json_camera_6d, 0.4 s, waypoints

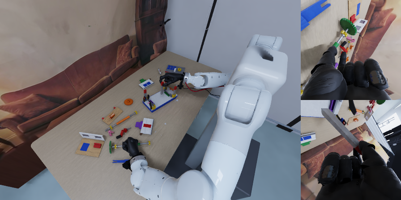R 79 -109 941, -75 57 -34, 66 60 -45, 11, tips 14 -138 184, 9 -158 186, -6 -136 119, 4 -135 105, 26 -135 103. L -144 272 806, -41 34 85, -12 -94 32, 26, tips 16 135 191, 19 172 188, -2 143 106, 14 142 90, 39 133 86. Camera 843, 0 -67 -75
{"right": {"position": [0.079, -0.109, 0.941], "rotation": [0.051, 0.559, 0.827, 0.659, 0.604, -0.448], "gripper": 0.011, "thumb": [0.014, -0.138, 0.184], "index": [0.009, -0.158, 0.186], "middle": [-0.006, -0.136, 0.119], "ring": [0.004, -0.135, 0.105], "little": [0.026, -0.135, 0.103]}, "left": {"position": [-0.144, 0.272, 0.806], "rotation": [-0.905, -0.029, -0.425, -0.122, -0.939, 0.323], "gripper": 0.026, "thumb": [0.016, 0.135, 0.191], "index": [0.019, 0.172, 0.188], "middle": [-0.002, 0.143, 0.106], "ring": [0.014, 0.142, 0.090], "little": [0.039, 0.133, 0.086]}}

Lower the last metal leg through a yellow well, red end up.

{"right": {"position": [0.020, -0.057, 0.897], "rotation": [0.005, 0.666, 0.746, 0.594, 0.598, -0.539], "gripper": 0.000, "thumb": [0.014, -0.138, 0.184], "index": [0.009, -0.158, 0.186], "middle": [-0.006, -0.136, 0.119], "ring": [0.004, -0.135, 0.105], "little": [0.026, -0.135, 0.103]}, "left": {"position": [-0.144, 0.271, 0.806], "rotation": [-0.905, -0.028, -0.425, -0.122, -0.939, 0.322], "gripper": 0.028, "thumb": [0.016, 0.135, 0.191], "index": [0.019, 0.171, 0.188], "middle": [-0.002, 0.143, 0.106], "ring": [0.014, 0.142, 0.090], "little": [0.039, 0.133, 0.086]}}
